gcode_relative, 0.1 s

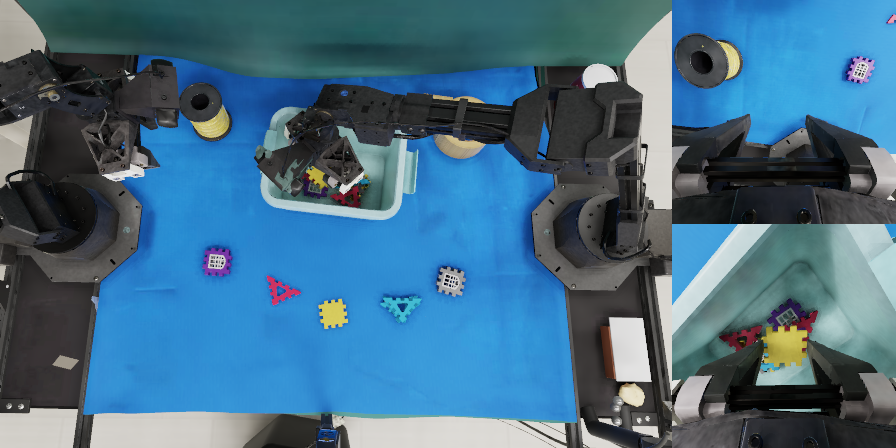R 103 35 67, -15 8 -99, 71 70 -5, 44. L 103 297 185, 3 -20 -98, -99 -15 0, 60. Camera -158 20 819, 21 -2 -98, 1 -100 2

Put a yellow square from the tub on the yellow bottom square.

T1 G91 G1 X-11.4 Y-2.3 Z21.1 A-0.2 B0.0 C-2.5 S36.9
T2 G91 G1 X0.0 Y0.0 Z0.0 A0.0 B0.0 C0.0 S60.6
